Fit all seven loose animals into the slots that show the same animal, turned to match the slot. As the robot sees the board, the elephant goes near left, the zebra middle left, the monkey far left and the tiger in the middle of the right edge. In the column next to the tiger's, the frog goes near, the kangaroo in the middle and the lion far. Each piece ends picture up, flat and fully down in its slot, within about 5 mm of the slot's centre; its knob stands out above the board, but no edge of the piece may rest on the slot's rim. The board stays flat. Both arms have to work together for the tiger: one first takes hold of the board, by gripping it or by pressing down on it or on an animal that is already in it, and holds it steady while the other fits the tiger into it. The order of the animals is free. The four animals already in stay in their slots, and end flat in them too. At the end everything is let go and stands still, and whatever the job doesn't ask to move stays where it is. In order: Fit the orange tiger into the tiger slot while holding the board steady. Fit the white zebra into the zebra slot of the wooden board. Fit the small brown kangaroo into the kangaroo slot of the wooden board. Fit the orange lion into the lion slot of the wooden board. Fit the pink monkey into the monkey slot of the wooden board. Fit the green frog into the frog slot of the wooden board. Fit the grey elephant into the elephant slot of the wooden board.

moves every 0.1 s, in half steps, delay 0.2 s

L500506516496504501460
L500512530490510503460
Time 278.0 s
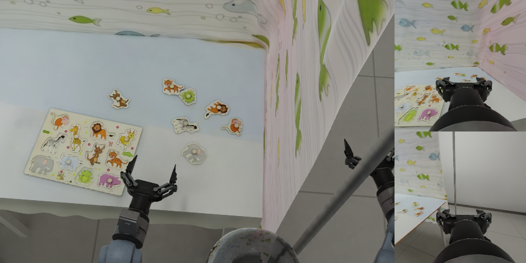C565 R614822399482528594598502519104e591818246 L478822380523525594597502476104e448803220

L497518559485516506460e421532591
L498522577481522506460e405534623
L496528597477528511464
L494534610473530513475
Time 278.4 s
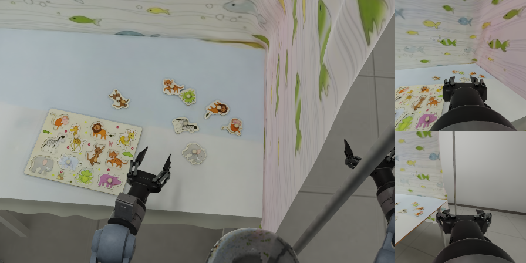C565 R614822399482528594598502519104e591818246 L479826389533536587593502464052e438807236

L491534616472530516489
L492538616472530516500e375430707
L489540616474530519500e375386709
L476546616475530525500
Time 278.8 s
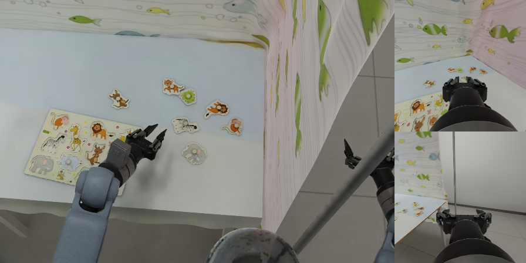C565 R614822399482528594598502519104e591818246 L481832410548555568582500443028e420804273

L482544615475530523500
L481542619477528523500
L479536607481522523500
L483534591482520520500
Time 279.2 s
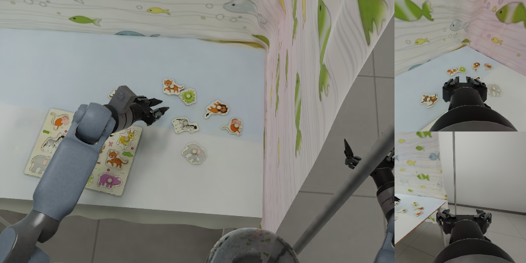C565 R614822399482528594598502519104e591818246 L480840432551573545566501425028e412786310

L488534562489510511500
L489530544495502507500
L492526515e515488520
L499508506
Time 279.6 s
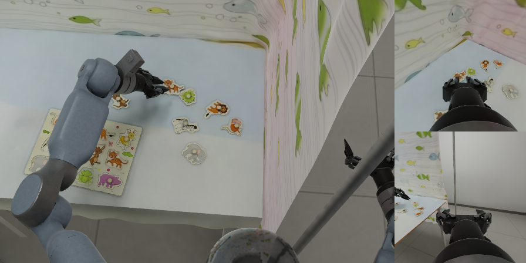C565 R614822399482528594598502519104e591818246 L479846446548581535558501419028e421777330

L494500503
L494502501
hold
hold
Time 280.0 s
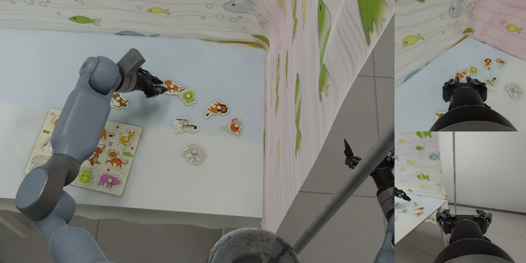C565 R614822399482528594598502519104e591818246 L479847446547581534558501418028e423776333

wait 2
L509512507
L520524516
L528530517
L522528515
L509518511
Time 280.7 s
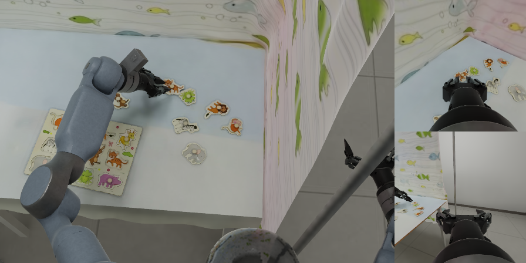C565 R614822399482528594598502519104e591818246 L482850448548581534558501418028e426777334

L505512507
L502504504
hold
L502500500500500500473
